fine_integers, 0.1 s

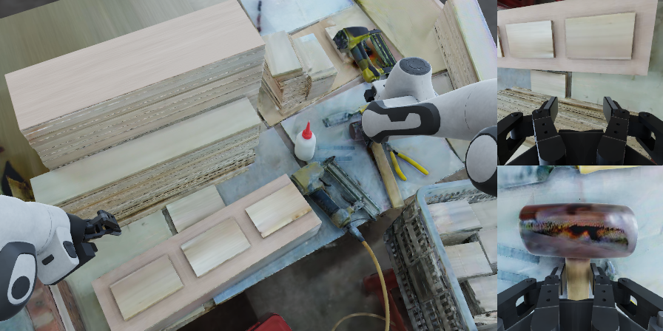R 672 -488 49, 0 0 -100, -6 -100 0, 28. L 493 269 269, 14 -31 -94, -24 91 -34, 55. Camera 156 48 1097, 45 -13 -88, -27 -96 0
67205,-48806,4876,31392,-1011,-41,2786,49349,26929,26918,-3998,29739,-5118,5506

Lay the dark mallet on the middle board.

66858,-48555,7268,31391,-1031,-37,40,49354,26932,26920,-4017,29749,-5095,5543
